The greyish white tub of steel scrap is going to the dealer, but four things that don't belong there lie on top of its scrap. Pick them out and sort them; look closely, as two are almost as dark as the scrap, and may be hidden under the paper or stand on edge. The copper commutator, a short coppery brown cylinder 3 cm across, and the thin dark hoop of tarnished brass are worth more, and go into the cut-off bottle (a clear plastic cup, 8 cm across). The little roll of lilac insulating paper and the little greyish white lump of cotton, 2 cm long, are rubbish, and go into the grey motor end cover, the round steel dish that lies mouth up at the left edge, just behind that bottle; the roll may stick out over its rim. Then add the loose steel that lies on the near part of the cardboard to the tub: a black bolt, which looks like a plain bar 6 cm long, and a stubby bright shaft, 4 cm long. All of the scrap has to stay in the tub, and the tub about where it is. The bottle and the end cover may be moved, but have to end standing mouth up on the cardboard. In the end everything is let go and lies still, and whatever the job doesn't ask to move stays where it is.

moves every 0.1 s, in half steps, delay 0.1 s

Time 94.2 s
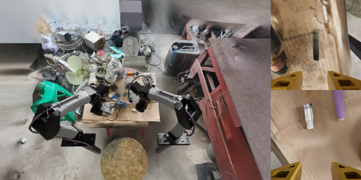C560 R517731346492600503540500592031 L451731338509600497478499402027

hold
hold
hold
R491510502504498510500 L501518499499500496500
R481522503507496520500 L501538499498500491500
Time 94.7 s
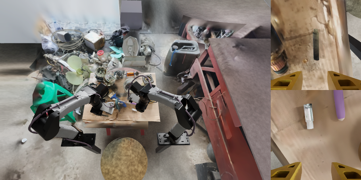C560 R516732347490599505540500592031 L451731338509600498479500402027

R476530500510492529500 L500554494493500490500
R469528496511488539500 L502558490492500488500
R466520493511488542500 L503558489489500491500
R468516491509486540500 L505556485488502495500
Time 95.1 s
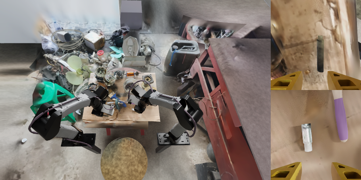C560 R511740348473595513538498593031 L452740338514599500479503402027

R472518490504488526500 L506546486489502497500
R479516492499490514500 L506536489490502498500
R483512496498494507500 L505526490492502497500
R487516498497496506500 L505522490493500498500
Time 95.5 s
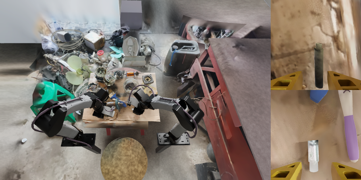C560 R508744348463592515535499594031 L452746338515599499479502402027

R489518497497496503500 L503520489492500500500
R489516497 L503520489492500500500
R489514494 L505520490492500500500
R489512497 L503518489492500500500
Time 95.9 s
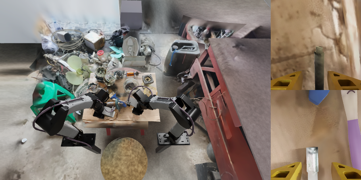C560 R507747348463592515535499594031 L452747338515599499479502402027

R490510495 L503516489492500500500
R493510495 L503514489493502498500
R495508494 L502512490493502498500
R496508493 L502512490493502498500
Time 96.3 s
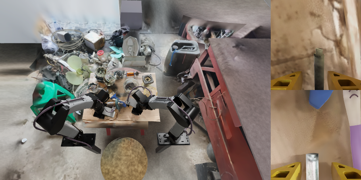C560 R505748349462591515534498594031 L452748338515599499479502402027

R500508492496498501489 L503512489493500498492
R500508492494498500489 L503512489493500498492
R502508493496498498495 L502512490492500500495
R503508494 L500510492493502501500
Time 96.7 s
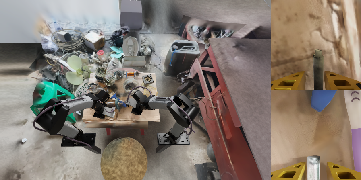C560 R505748349461591515534499594020 L453748337516599498479502402020

R503508494 L500510492494502500500
R503508494 L500510492494500500500
R503508494496498498479 L499510493493500501481
R503508494496498498479 L499510493493500501481
R504506496497500497489 L499510496496500501492
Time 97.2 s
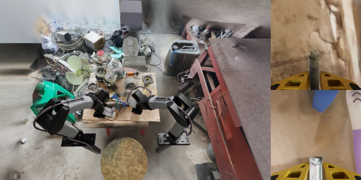C560 R504748348460591514533500594012 L453748337516599497479501402010

R504506496497500497489 L499510496496500501492
R504504496497500497489 L499510496496500501492
R504506496 L499510496
R504504496 L499510496
R504506496 L499510496
R504506496 L499510496
R504506496 L499510496
R504504496 L499510496
R504504496 L499510496
R504506496 L499510496
R504504496 L499510496
R504506496 L499510496
R504504496 L499510496
R504506496 L499510496
R504504496 L499510496
R504490496 L499494496
R504476496 L499478496
R501456499 L500458497
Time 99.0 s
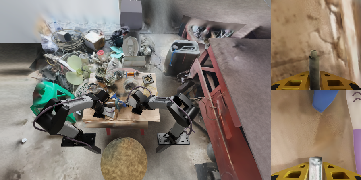C560 R505748348462592513533501594012 L452748336515599496479499402010

R496438504 L504438504
R488402514507500507490 L517400522507500493492
R476366524512500513490 L523370531512500489492
R461334549519500521490 L525366534513494491492
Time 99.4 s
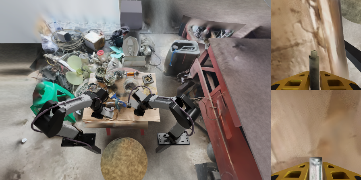C560 R510743343470595505533506594012 L450738333511599490479493402010

R459364550520500522490 L523406531515496489492
R466370555517502519490 L520414528512490492492
R476390560515514516490 L513430518509476495492
R470392583520526519490 L517432525512462495492
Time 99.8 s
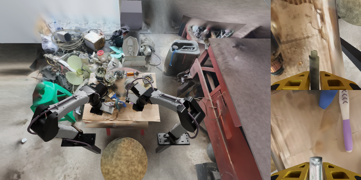C560 R507728348467594508534504594012 L452726335513599493484495401010

R470414598522536521490 L516444523513452496492
R478438604518544516490 L513452523513448499492
R484456584514536512490 L509460522513460499492
R486458588514538512490 L507462520511460498492
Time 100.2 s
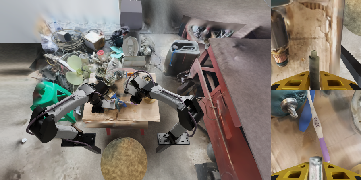C560 R503722360464592519549501587012 L454722337514599499505498400010

R482454600516540515490 L507462523511458498492
R481452595518536514490 L509460522511462498492
R485454597516538512490 L510460523513460499492
R483454604518542514490 L510460523513456499492
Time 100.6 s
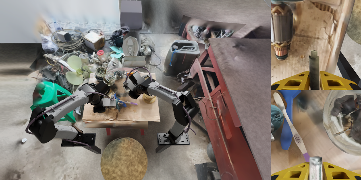C560 R501723370466590526561501579012 L455721338512599502522500403010

R485452597518538514490 L507462523513462499492
R491454592516538512490 L506464522511466498492
R490452587516534512490 L505466520511472498492
R489450586518532514490 L505466520511476498492
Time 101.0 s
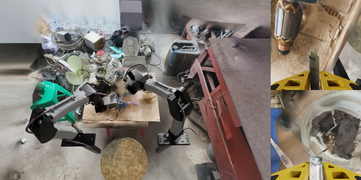C560 R498723382469588535574500567012 L456720339510599506540502408010

R492450577516530512490 L505466520511480498492
R496450561515522511490 L505468517511486498492
R494450556515520511490 L503470516510490499492
R494450554515518511490 L503470516509494498492
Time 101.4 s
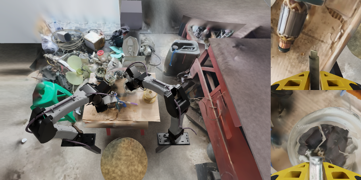C560 R497723387471588538580500561012 L456719339510599507545502411010

R493448555517518509490 L503470516509496498492
R494448554515518508490 L503470516509498498492
R494448554517516509490 L504478513509498498492
R496450552514516509490 L501486507506500497492
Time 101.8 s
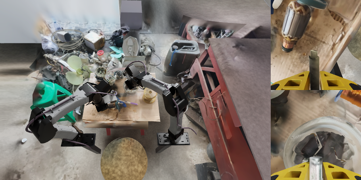C560 R496723390472587540582500557012 L457716341510599510546504412010

R499452550514516509490 L500492503
R499450544515512508490 L500494503
R501450537514510506490 L501496501
R500450535515508508490
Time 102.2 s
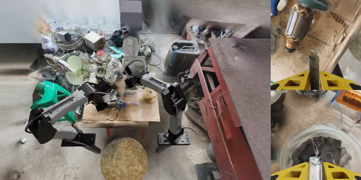C560 R496723392473587542584500554012 L457716341511599512547505412010

R498450534514508509490
R500452533512508508490
R501452531512508508490
R500458527511506506490
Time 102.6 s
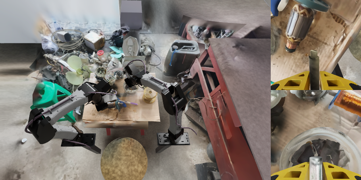C560 R496721394472585544585500553012 L457715341511599512547505412010

R501470516508504503490
R498480507506502503490
R498484504
R499486501
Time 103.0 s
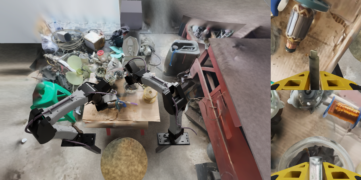C560 R496719396472584547586500551012 L457715341511599512547505412010

R500486500
R500488500
R500488500
R500488500
R500490500
R500492500
hold
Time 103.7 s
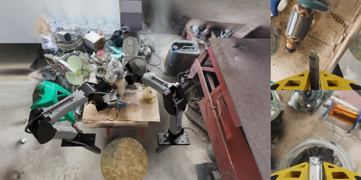C560 R496717396472583548586500551012 L457715341511599512546505412010

hold
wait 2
R497526500
R499548501
R502570496
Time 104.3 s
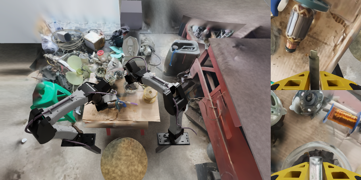C560 R494715399468579552586501551012 L457715341511599512546505412010

R512596484489500491490
R515600481486500488490
R514602479485500487490
R514606479484500488490
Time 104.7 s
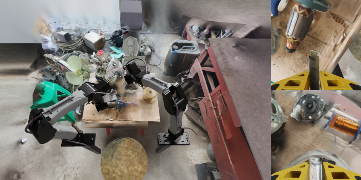C560 R494718399467578554586501551012 L457715341511599512546505412010

R515612478482500486490
R517602477482500486490
R517590477482500486490
R515576478486498488514
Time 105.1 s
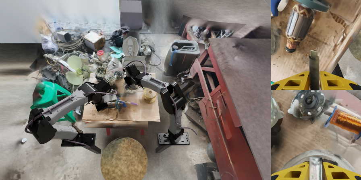C560 R494723399468579553586501551012 L457715341511599512546505412010

R517572480486500488512
R515574478486500488509
R517574477485500487500
R515564481486498488500
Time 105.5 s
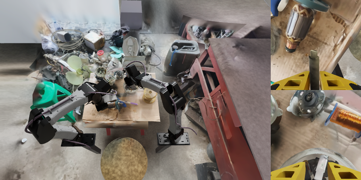C560 R495727398469580551586501551023 L457715341511599512546505412010

R508540488490498492500
R503504494499498499500
R500478500503500503500
R499456501508500506500
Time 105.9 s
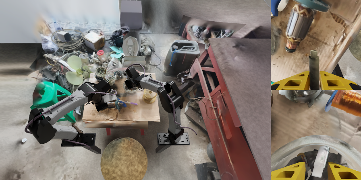C560 R496732397472583548586500551023 L457715341511599512546505412010

R496434504512498511500
R496408504518498514500
R494384505520500517500
R504372499519500515500
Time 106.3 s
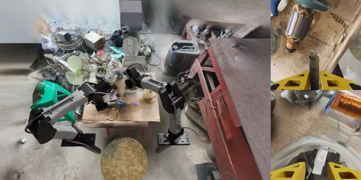C560 R496726397469580551586500551023 L457715341511599512546505412010

R515372492515500511500
R512394495511498509500
R523396498511502509500
R537394496510504508500
